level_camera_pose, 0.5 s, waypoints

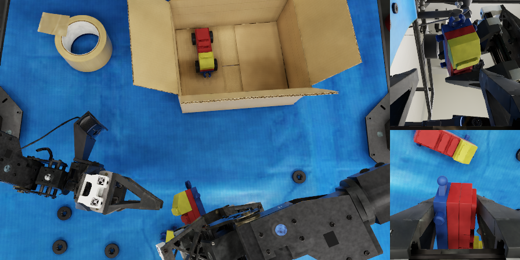R 16 519 -58, -24 97 -10, -89 -26 -37, 28. L -59 522 -4, 98 1 -20, 1 -100 0, 52. Camera 681, 2 98 21, 100 -2 0
R504630236476597490411474463028 L485631249598501480501400500052

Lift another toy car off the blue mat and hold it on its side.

R504629236475596490410473464015 L491626247596517478518402506052
